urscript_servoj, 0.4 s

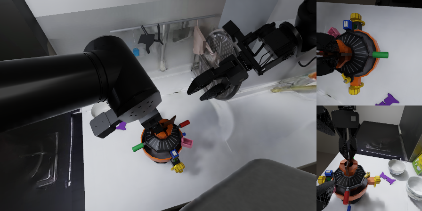R joints -136 -51 132 -85 -167 67 -1, 428 -106 331, 0 77 -64, 18 -63 -76, 92. L joints -140 20 -125 -105 -68 -51 16, 406 13 233, 7 -25 -97, 97 24 1, 6. Camera 143 81 766, 54 -15 -83, -26 -97 0
servoj([-2.3758, -0.8840, 2.3097, -1.4909, -2.9109, 1.1732, -0.0146]) # right
rq_move(0) # right
servoj([-2.4416, 0.3470, -2.1876, -1.8247, -1.1856, -0.8975, 0.2876]) # left
rq_move(239) # left

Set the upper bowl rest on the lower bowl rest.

servoj([-2.4393, 0.3507, -2.1890, -1.8239, -1.1915, -0.8934, 0.2961]) # left
rq_move(168) # left
